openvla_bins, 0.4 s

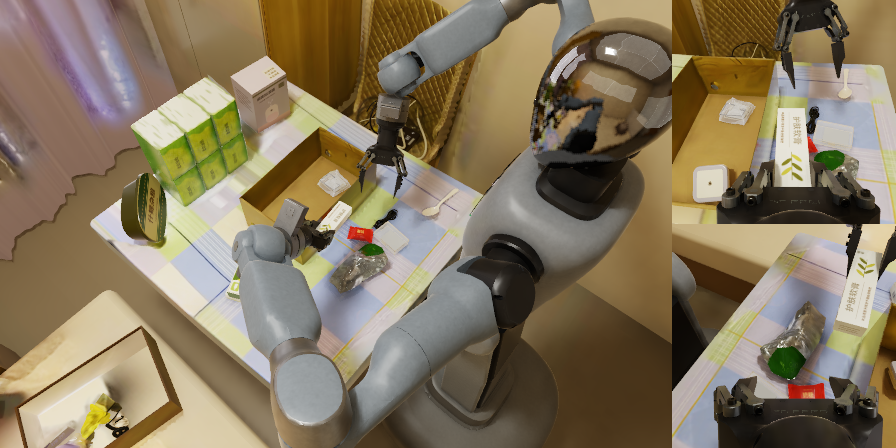R 106 -77 1217, -13 90 41, -97 -20 13, 79. L -22 11 1139, 38 -12 92, 84 46 -28, 36. Camera 1170, 0 -54 -84

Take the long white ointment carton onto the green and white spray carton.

136 143 152 129 86 64 198 58 175 111 162 130 84 79
